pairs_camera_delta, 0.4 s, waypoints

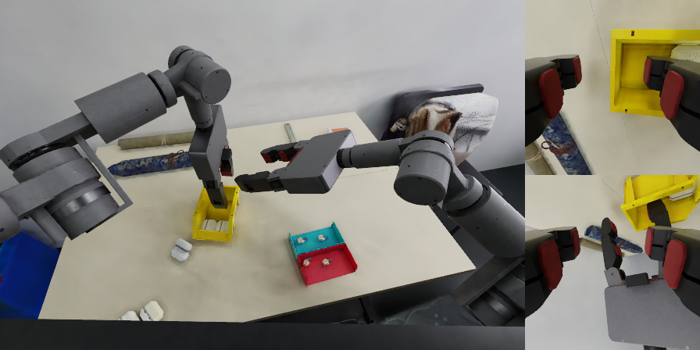R -22 -19 744, -67 6 74, -56 62 -55, 106. L -127 42 841, 4 56 83, -14 82 -55, 106. Base. Camera 1455, -1 -67 -74

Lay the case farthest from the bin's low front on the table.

R: position x=+0 y=+0 z=+0 rotation rx=+0.0 ry=+0.1 rz=-0.1 | L: position x=-2 y=-20 z=-39 rotation rx=-0.9 ry=-0.2 rz=+0.2 grip=-1 | base forward=+0 left=+0 turn_left=+0.0
